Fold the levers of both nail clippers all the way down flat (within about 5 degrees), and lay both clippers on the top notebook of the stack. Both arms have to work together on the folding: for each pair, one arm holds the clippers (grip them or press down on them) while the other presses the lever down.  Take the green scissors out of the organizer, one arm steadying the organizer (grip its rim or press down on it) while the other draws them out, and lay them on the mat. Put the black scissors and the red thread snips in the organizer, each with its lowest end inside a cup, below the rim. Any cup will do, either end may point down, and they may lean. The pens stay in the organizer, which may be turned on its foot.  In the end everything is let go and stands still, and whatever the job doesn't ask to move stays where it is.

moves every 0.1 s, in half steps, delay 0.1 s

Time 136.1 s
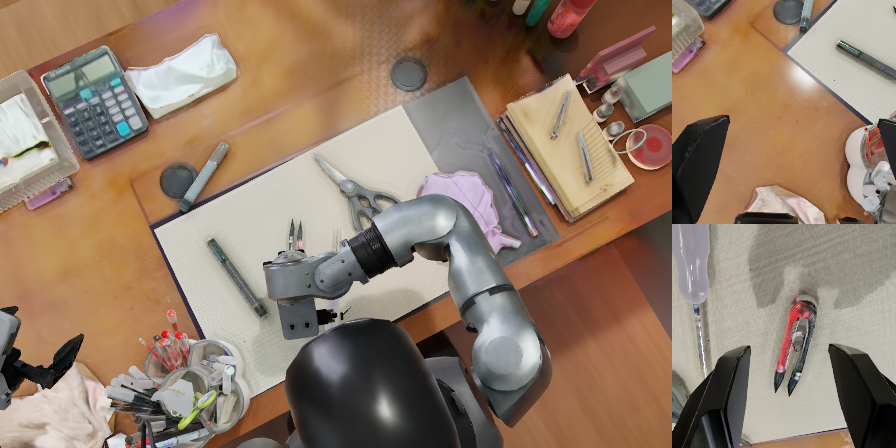C579 R483728278500598518401502489041e527676285 L414679257525575561593500462080e439651199

R484486501502498505500
R484488501502500505500
R484488501502500505500
R486490502
R488492501
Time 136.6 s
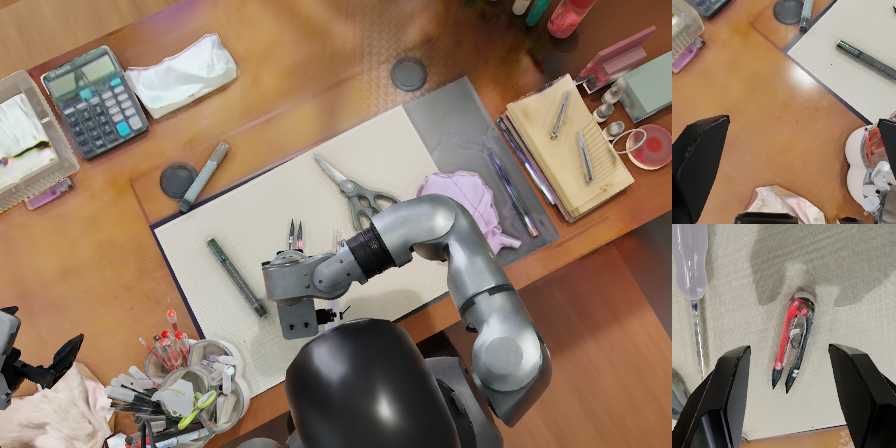C579 R483728279500598519401502488041e527676285 L414679257525575561593500462080e439651199

R494494499
R496498498
hold
hold
hold
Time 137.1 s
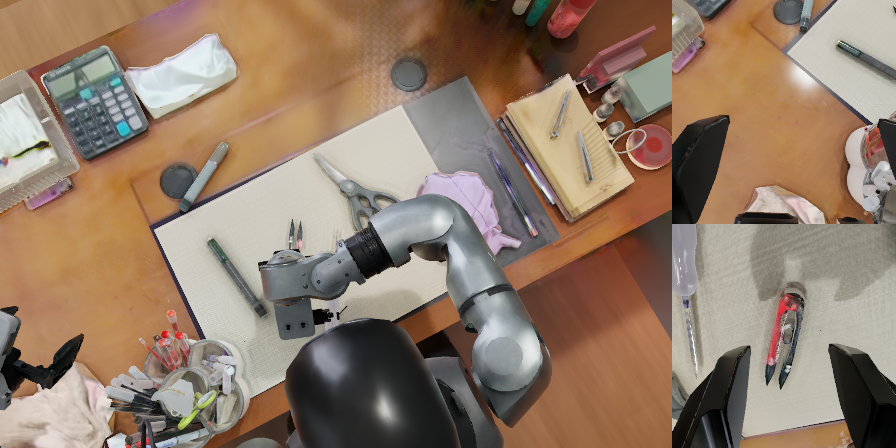C579 R481727279498598519401501488041e526676285 L414679257525575561593500462080e439651199

hold
R501512503500506500500
R500524504500512500500
R502534505500518500500
R505532504501516498500e490496498
R507532503501512498500e487490499
R511534501498510495500
